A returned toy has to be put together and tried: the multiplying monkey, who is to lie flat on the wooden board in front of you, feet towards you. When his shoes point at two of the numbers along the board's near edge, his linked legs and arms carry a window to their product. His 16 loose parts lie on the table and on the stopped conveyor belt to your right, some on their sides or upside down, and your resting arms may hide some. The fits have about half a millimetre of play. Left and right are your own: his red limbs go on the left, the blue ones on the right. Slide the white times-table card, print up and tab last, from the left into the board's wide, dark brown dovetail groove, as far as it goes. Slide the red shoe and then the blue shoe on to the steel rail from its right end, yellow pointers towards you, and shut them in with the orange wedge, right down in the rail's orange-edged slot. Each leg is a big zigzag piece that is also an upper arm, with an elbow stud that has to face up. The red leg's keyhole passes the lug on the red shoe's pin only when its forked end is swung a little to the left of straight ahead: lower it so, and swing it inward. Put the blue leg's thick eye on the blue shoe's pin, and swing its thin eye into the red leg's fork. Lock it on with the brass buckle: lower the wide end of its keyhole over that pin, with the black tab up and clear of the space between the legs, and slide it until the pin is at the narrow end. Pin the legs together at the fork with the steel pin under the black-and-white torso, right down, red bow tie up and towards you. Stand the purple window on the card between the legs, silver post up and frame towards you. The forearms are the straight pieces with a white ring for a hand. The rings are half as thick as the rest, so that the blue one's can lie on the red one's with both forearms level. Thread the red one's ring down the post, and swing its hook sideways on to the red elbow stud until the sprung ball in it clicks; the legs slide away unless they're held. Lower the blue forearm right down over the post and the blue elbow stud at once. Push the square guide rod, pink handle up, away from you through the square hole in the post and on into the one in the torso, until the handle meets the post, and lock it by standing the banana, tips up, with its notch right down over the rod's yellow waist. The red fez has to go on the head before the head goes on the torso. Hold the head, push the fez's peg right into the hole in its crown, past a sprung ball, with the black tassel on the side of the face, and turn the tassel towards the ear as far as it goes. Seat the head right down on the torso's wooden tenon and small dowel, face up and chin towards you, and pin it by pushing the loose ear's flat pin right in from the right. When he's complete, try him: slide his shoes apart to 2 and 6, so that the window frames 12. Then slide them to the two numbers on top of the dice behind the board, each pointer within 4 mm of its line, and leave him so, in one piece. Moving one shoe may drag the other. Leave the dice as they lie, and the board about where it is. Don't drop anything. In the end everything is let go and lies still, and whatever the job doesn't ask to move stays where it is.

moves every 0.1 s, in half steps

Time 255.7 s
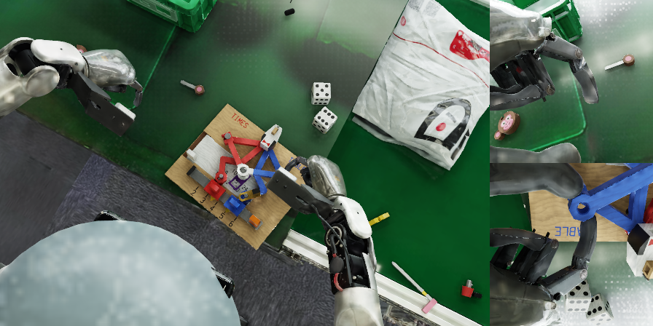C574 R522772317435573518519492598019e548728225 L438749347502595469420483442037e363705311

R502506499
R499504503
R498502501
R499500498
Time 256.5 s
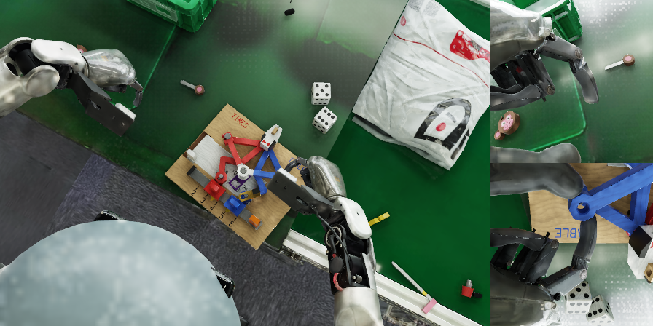C574 R522773317434573518519492598019e548728225 L438749347502595469420483442038e363705311

R503504501
hold
R498500501
R498502501
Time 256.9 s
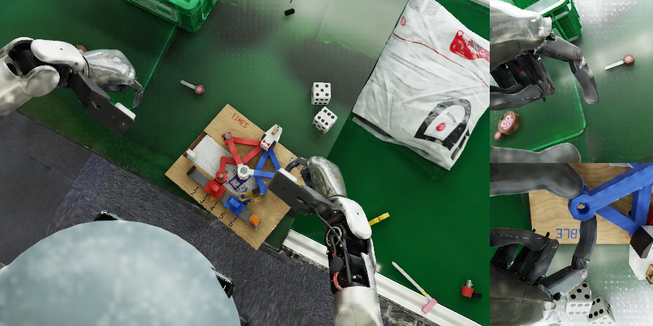C574 R522773317435573518519493598019e547728225 L438749347502595469420483442038e363705311

hold
R499502498
R502502499
R502504499
R502504499
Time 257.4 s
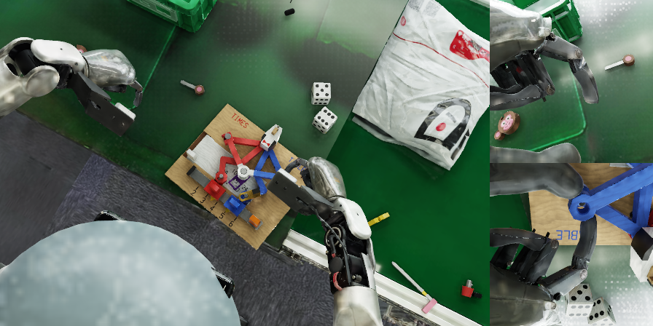C574 R522774317435573518519493598019e547728226 L438749347502595469420483442038e363705311

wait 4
R498500501
R498502501
R500504500
R500506500
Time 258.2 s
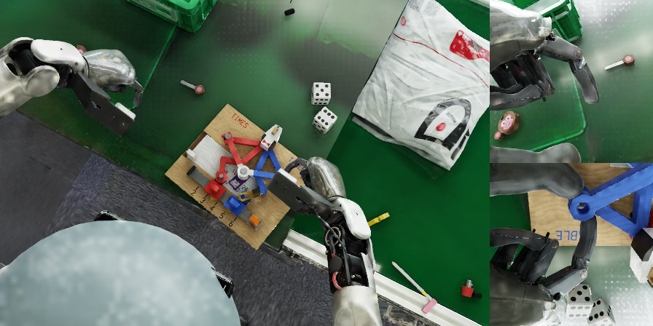C574 R522774317435573518519493598019e547728226 L438749347502595469420483442038e363705311

R500506500
R498506501
R498506501
hold
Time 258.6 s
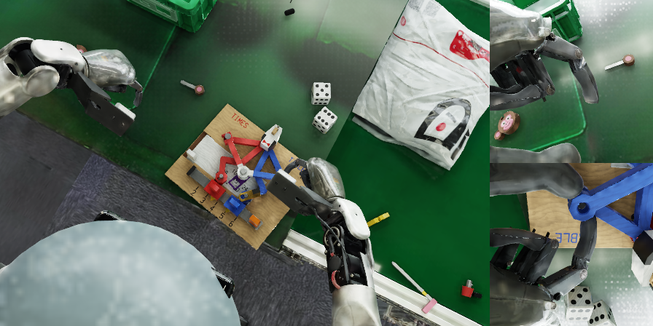C574 R522775317435573518519493598019e546728227 L438749347502595469420483442038e363705311

hold
hold
hold
R500506500
R500510500
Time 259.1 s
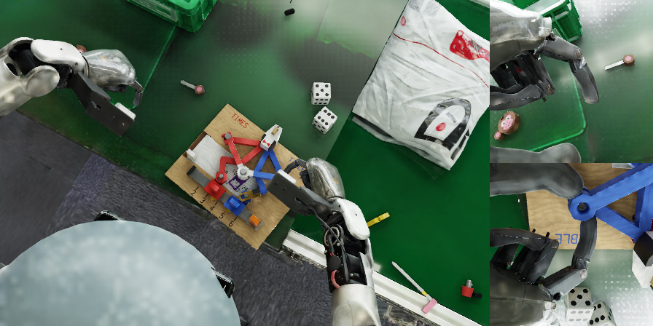C574 R522776317435573518519492598019e546727227 L438749347502595469420483442038e363705311

R500512500
R500508500
R500506500
R500506500
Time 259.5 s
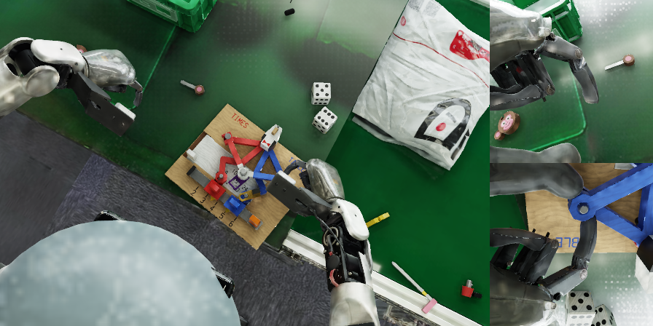C574 R522778317435573518519492598019e545727228 L438749347502595469420483442038e363705311

R500506500
R500506500
R500504500
hold
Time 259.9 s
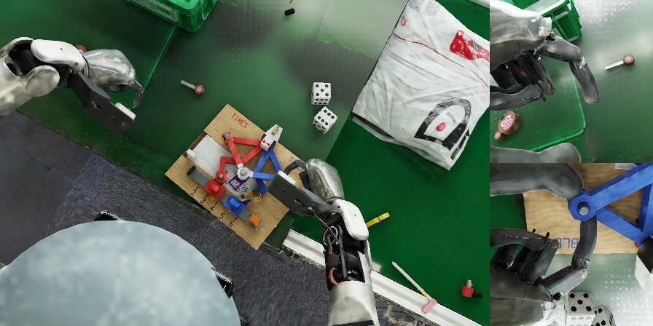C574 R522778317434573519519492598019e545727229 L438749347502595469420483442038e363705311

hold
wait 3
R500502500500500500519
R500502500500500500519
R500502500500500500512
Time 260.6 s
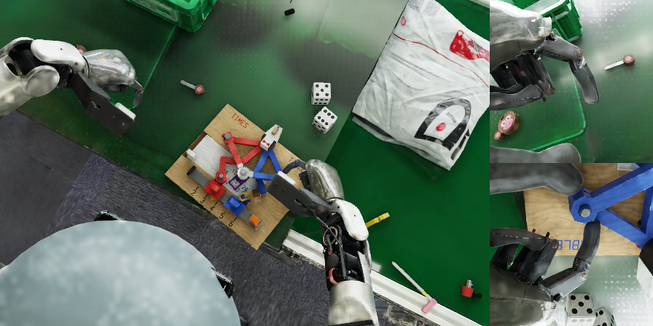C574 R522779317435573518519493598027e545727229 L438749347502595469420483442038e363705311

hold
hold
hold
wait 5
R507482497
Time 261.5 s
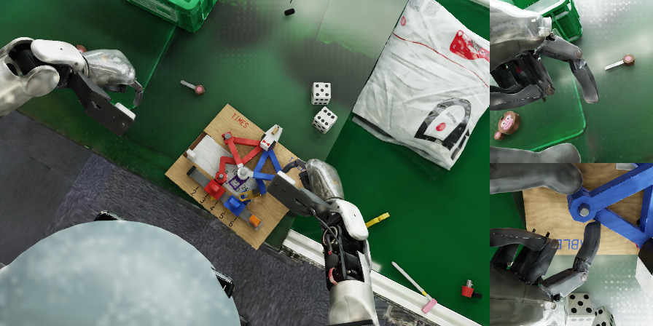C574 R522778317434573518519492598028e546727228 L438749347502595469420483442038e363705311

R514466493
R540478472494506492527
R557494457490510485527
R543504464493506490514
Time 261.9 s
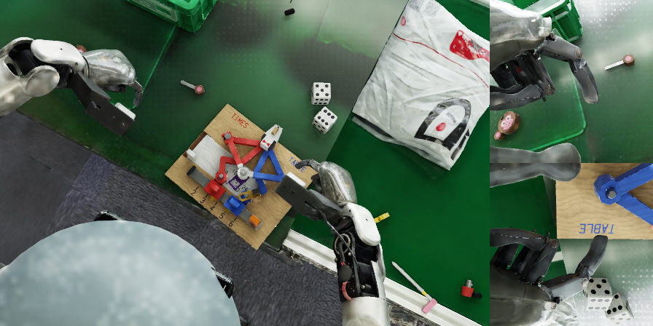C574 R528773313439577519522494597051e552729220 L438749347502595469420483442038e363705311

R540514463490508489500
R547518455488510484500
R555522449488510479500
R555522449486510480500
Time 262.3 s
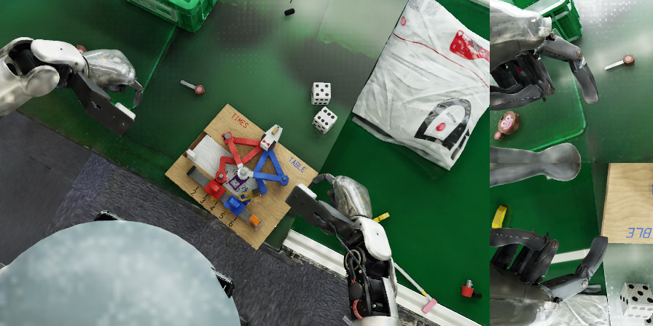C574 R538775305450585517528498596052e556730211 L438749347502595469420483442038e363705311

R557522448486512480500
R555522449489512481500
R553522448487510482500
R554522447486510480500
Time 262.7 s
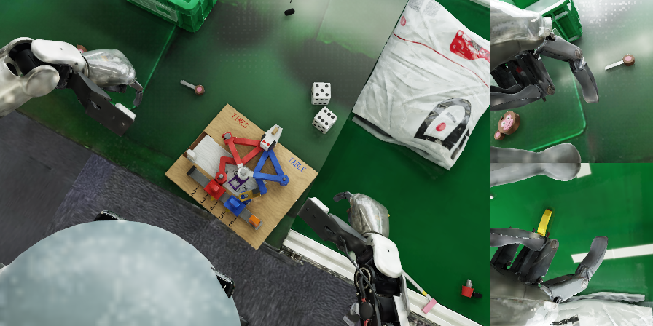C574 R548779296463592513536502593052e561730203 L438749347502595469420483442038e363705311

R556520451486512480500
R553520450487512482500
R553520450489510481500
R553522448486510480500
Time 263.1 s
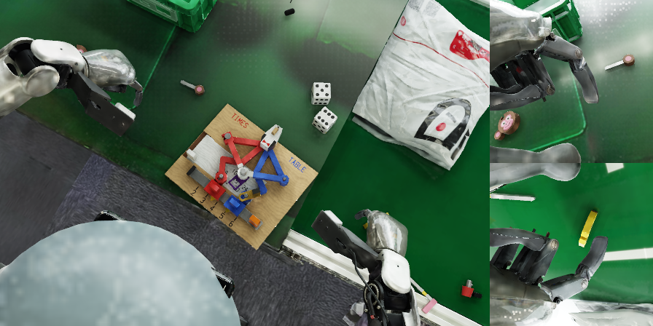C574 R559782287477597507544504589052e563729196 L438749347502595469420483442038e363705311

R553520448486512480500
R555518449486512480500e498502468
R553520450487510482500e494502470
R547520451488510484500
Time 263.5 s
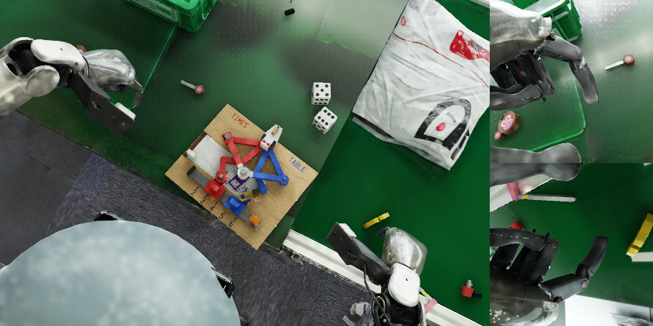C574 R570785278490600500552505585052e564729191 L438749347502595469420483442038e363705311

R551520449487512482500
R553518450486512480500
R552518451486510480500
R553518450486510480500e485508478
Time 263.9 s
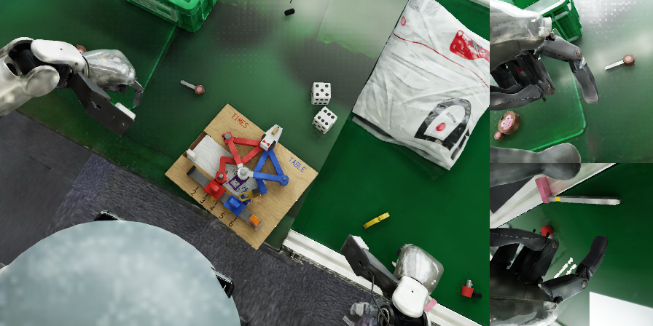C574 R582788269505600492560504580053e565728187 L438749347502595469420483442038e363705311

R553518450487512482500e477512480
R540524450489512486500
R544522452488510484500
R547518455488510484500
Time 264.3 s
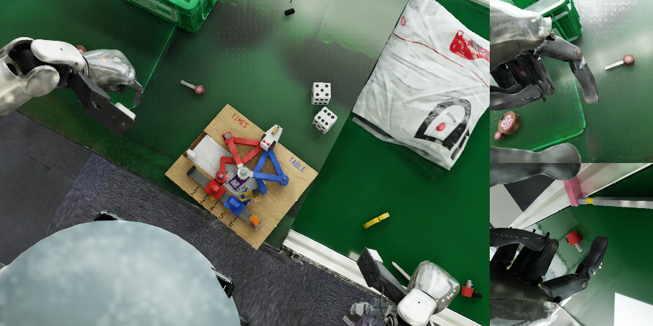C574 R591792260515597483566503575053e562729184 L438749347502595469420483442038e363705311

R532510469492508488500e477512493
R525508474493506490500e471516494
R515514475493506495500
R517512476493504495500
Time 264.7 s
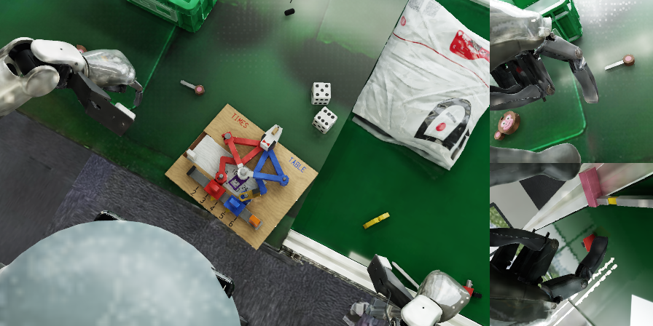C574 R597793255521595478570501572053e559731183 L438749347502595469420483442038e363705311

R519508480494504492500
R517506481497504493500e478512500
R513506485497502495500e473514500
R500512487496502500500
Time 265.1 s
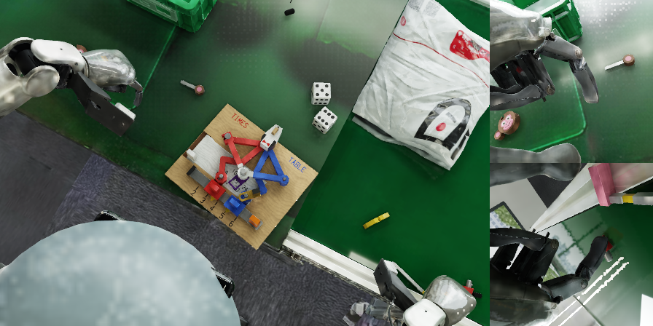C574 R600794253525594476571499570053e557732183 L438749347502595469420483442038e363705311

R505508487495502498500
R510504489496502495500
R510502489497504495500
R509502491
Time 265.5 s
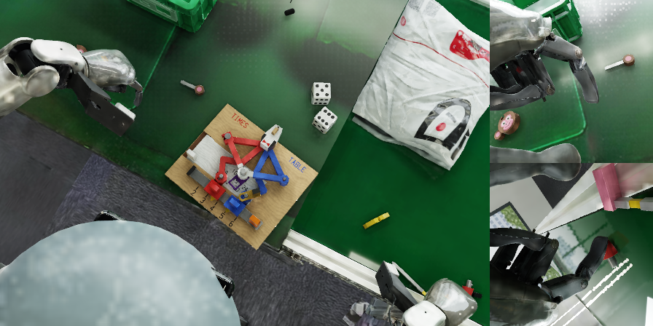C574 R602795251526593473573499569053e556732183 L438749347502595469420483442038e363705311

R504502494
R500502496e489504501
Re489504501
R495504498
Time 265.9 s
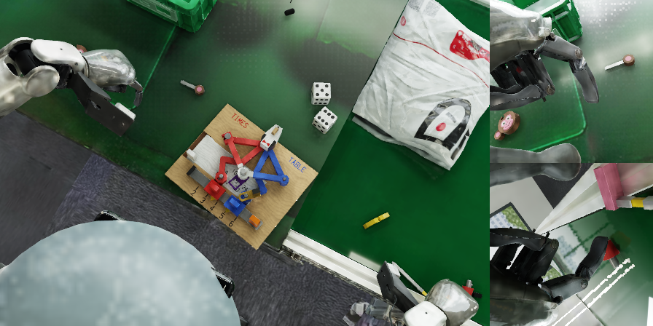C574 R602795251527593473573499569053e555733183 L438749347502595469420483442038e363705311

hold
hold
hold
hold
hold
